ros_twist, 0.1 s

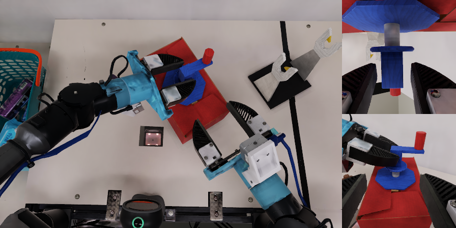R 244 -119 213, 85 51 -17, 51 -86 0, 70. L 348 -53 200, 47 -79 -41, 87 50 3, 43. Camera 110 -32 700, 27 1 -96, 1 -100 -1

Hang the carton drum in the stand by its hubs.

right_twist: {linear: {x: 0.073, y: 0.037, z: 0.008}, angular: {x: 0.02, y: -0.08, z: -0.10}}
right_gripper: {position: 0.061}
left_twist: {linear: {x: -0.048, y: 0.085, z: 0.041}, angular: {x: 0.00, y: 0.00, z: 0.00}}
left_gripper: {position: 0.044}
